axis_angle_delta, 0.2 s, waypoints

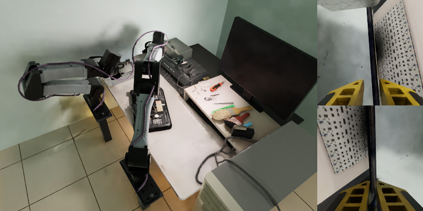R 350 321 95, 2 77 -64, 3 64 77, 6. L 195 331 97, 63 61 -48, -6 -58 -81, 19. Camera -123 -568 787, 36 58 -73, 84 -53 -1

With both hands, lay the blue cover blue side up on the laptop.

right position: 0.1 -0.2 0.0; rotation: -0.19 0.90 -0.39 0.6; gripper: 0.0
left position: -1.1 0.1 -0.5; rotation: -0.80 -0.08 0.59 2.7; gripper: 2.0
